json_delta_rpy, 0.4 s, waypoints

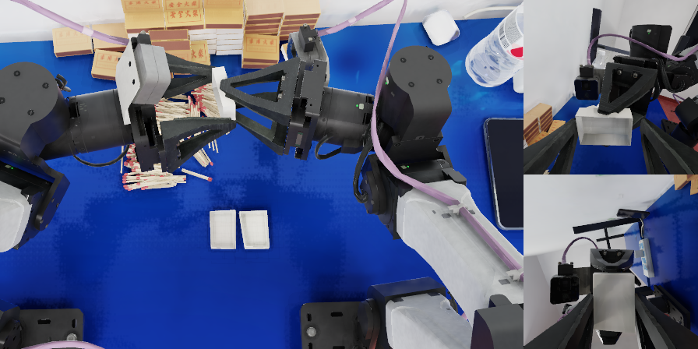R 236 -41 217, 21 98 -7, -18 -3 -98, 35. L 233 -22 220, 20 -98 -1, -95 -20 23, 59. Camera -2 0 852, 24 -10 -97, -3 -99 10

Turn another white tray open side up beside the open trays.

{"right": {"position": {"x": -0.1, "y": 0.0, "z": -0.6}, "rotation": {"roll": 0.0, "pitch": 0.2, "yaw": 0.0}, "grip": 0.32}, "left": {"position": {"x": 2.0, "y": 0.0, "z": -2.3}, "rotation": {"roll": 0.3, "pitch": 0.7, "yaw": 0.5}, "grip": 0.46}}
